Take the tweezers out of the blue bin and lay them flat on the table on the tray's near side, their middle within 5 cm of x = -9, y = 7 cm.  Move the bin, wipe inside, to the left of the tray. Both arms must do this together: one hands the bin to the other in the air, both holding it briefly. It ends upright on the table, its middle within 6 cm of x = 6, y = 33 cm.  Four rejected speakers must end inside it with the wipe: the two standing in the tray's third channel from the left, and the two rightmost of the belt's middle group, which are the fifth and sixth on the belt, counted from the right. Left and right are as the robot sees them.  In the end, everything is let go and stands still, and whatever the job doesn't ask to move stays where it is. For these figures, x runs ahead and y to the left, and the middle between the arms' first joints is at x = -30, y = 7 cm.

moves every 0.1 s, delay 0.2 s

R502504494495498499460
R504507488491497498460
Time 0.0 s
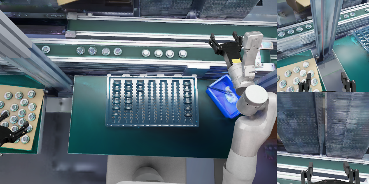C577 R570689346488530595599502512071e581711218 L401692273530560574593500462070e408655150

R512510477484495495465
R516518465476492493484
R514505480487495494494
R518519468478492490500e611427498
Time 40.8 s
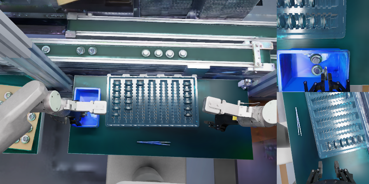C577 R557706277454588510521500598029e639634212 L445731282521598500501500400019e383642224

hold
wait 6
L502494501
L504488502
L516482510501500501493
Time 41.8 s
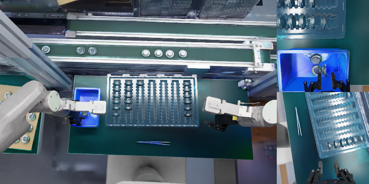C577 R557706277454588510521500598029e639634212 L445730281521598500501499400022e384642225

L528479517501501501493
L541484526
L549492532
L554500531500503503500
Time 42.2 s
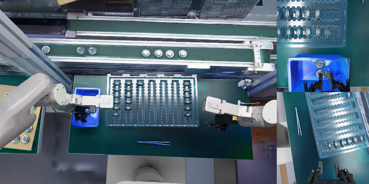C577 R557706277454588510521500598029e639634212 L456723288521598500502500400016e389639235

L555504531500503504500
L556505531500503503500e546510553
L556506531500502503500e549514546
L555506528
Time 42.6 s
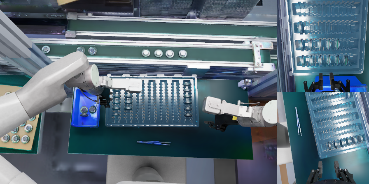C577 R557706277454588510521500598029e639634212 L477723301517599500499500400016e405637257

L552505526500502502500
L537504520
L526502513
L512501506
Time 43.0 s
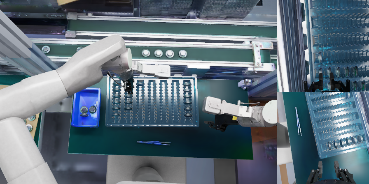C577 R557706277454588510521500598029e639634212 L497725312515599500498500400016e421640270

L505501501
hold
hold
hold
